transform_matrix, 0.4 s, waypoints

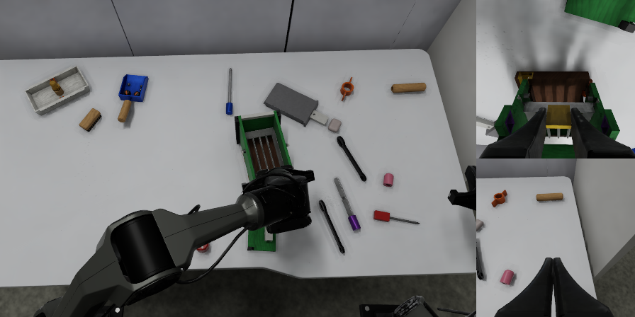R 272 -440 171, 84 -1 -53, -2 -100 -1, 0. L 306 -67 67, 49 10 -87, -20 98 0, 24. Camera 9 2 853, 40 0 -92, -1 -100 -1
right matrix: 0.535 -0.016 0.845 0.272 -0.014 -1.000 -0.010 -0.440 0.845 -0.006 -0.535 0.171; gripper: 0.000
left matrix: -0.849 -0.200 0.489 0.306 -0.174 0.980 0.099 -0.067 -0.499 -0.001 -0.867 0.067; gripper: 0.024

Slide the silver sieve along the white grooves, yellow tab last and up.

right matrix: 0.533 -0.018 0.846 0.272 -0.014 -1.000 -0.012 -0.440 0.846 -0.005 -0.534 0.171
left matrix: -0.850 -0.201 0.488 0.308 -0.175 0.980 0.099 -0.067 -0.498 -0.001 -0.867 0.067; gripper: 0.000
